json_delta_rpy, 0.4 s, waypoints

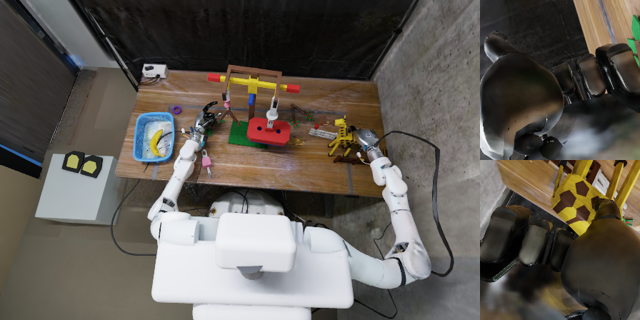R 519 -472 172, 41 6 -91, -91 8 -41, 42, tips -30 -135 241, -29 -190 242, -7 -144 142, 13 -145 137, 32 -150 128. L 656 180 150, 41 -89 18, 85 30 -44, 95, tips -45 118 232, -49 229 232, -12 152 144, 5 158 133, 24 163 123. Camera -47 28 1254, 36 2 -93, 6 -100 0

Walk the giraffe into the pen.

{"right": {"position": {"x": -0.3, "y": -63.6, "z": 5.3}, "rotation": {"roll": 0.0, "pitch": -0.5, "yaw": -0.7}, "grip": 0.00, "thumb": {"thumb_x": 0.0, "thumb_y": 0.2, "thumb_z": 0.0}, "index": {"index_x": 0.1, "index_y": 0.3, "index_z": 0.0}}}
